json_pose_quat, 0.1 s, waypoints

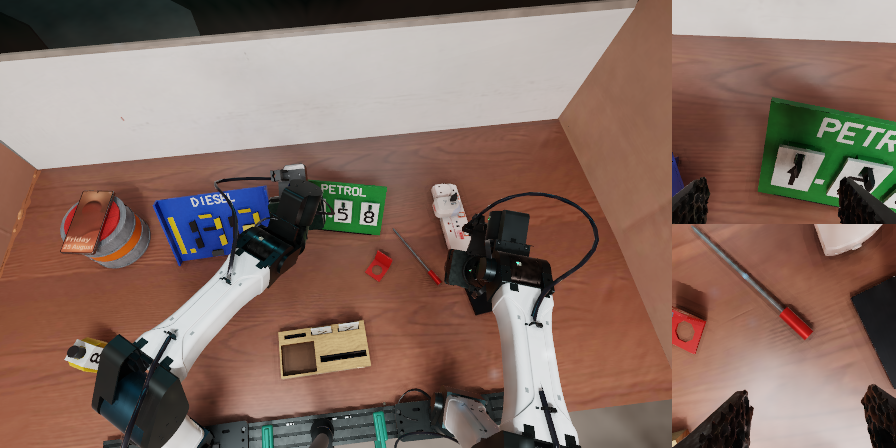R 270 -319 160, 37 1 -93, -28 -95 -12, 54. L 451 1 208, 80 -10 -59, -5 -99 10, 58. Camera 49 -50 878, 45 -3 -89, -10 -99 -2
{"right": {"position": [0.270, -0.319, 0.160], "rotation": [0.034, -0.971, 0.149, -0.184], "gripper": 0.054}, "left": {"position": [0.451, 0.001, 0.208], "rotation": [0.054, 0.892, -0.001, 0.448], "gripper": 0.058}}

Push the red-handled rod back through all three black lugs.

{"right": {"position": [0.282, -0.317, 0.141], "rotation": [-0.006, -0.993, -0.029, -0.114], "gripper": 0.053}, "left": {"position": [0.449, 0.000, 0.208], "rotation": [0.055, 0.892, -0.001, 0.449]}}
